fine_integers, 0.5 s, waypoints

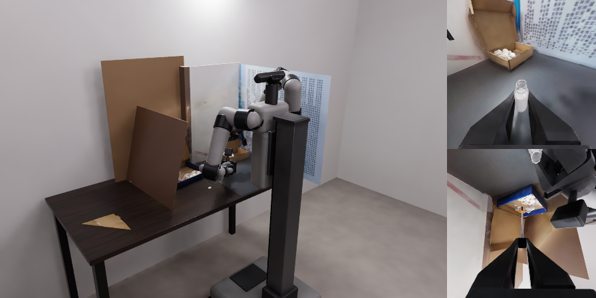R 397 -63 205, 36 73 -59, -89 45 1, 15. L 360 -89 48, 55 -80 -26, -82 -57 1, 21. Camera -1056 1175 845, 72 -61 -34, -65 -76 0
39668,-6317,20500,-11851,19351,6194,1499,36017,-8850,4836,18832,-9785,14340,2105

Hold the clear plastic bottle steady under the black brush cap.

39684,-6298,20505,-11869,19354,6188,882,36654,-6817,4395,18786,-9884,14340,1556
